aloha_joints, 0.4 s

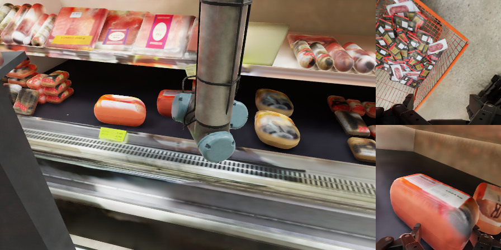R joints -82 -4 96 -164 -25 58, -421 -683 41, 24 -88 -41, -91 -35 21, 75. L joints 72 -126 111 -102 -81 -16, 379 312 796, 47 2 -88, 0 100 2, 87. Camera -295 124 508, -12 -82 -55, -99 14 0
[1.255, -2.192, 1.933, -1.781, -1.409, -0.272, 0.99, -1.439, -0.073, 1.671, -2.865, -0.441, 1.005, 0.85]

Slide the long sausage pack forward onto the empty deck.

[1.255, -2.192, 1.933, -1.781, -1.409, -0.272, 0.99, -1.400, -0.037, 1.717, -3.064, -0.426, 1.143, 0.84]
